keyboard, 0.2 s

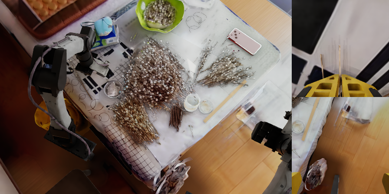R 397 779 172, 19 90 39, 89 1 -45, 94. L -257 1075 556, 0 100 -1, -33 -1 -94, 1. Camera 1088, 0 93 37, 100 0 0

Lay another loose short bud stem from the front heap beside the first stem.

L> w1 z14
